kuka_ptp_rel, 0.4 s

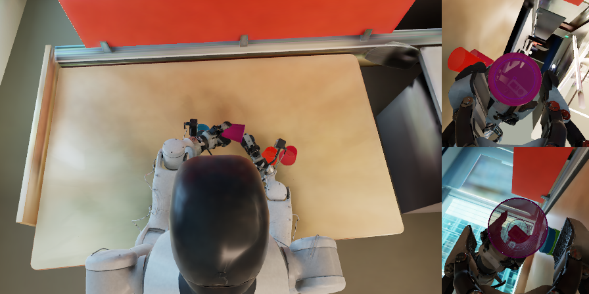R joints -90 -94 96 -85 -8 -33 28, 486 -137 191, 88 40 27, 33 -9 -94, 97. L joints 67 -101 -80 -81 10 30 -47, 508 -70 192, 49 -81 -32, 40 -12 91, 59. Camera 6 -10 1323, 36 -2 -93, -6 -100 0

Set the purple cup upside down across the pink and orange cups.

R: PTP_REL {A1 -2.52, A2 7.34, A3 3.77, A4 -4.52, A5 3.48, A6 3.96, A7 2.96}
R: GRIP(102.4)
L: PTP_REL {A1 -1.21, A2 -2.07, A3 9.05, A4 1.09, A5 3.38, A6 -1.02, A7 6.12}
L: GRIP(48.6)
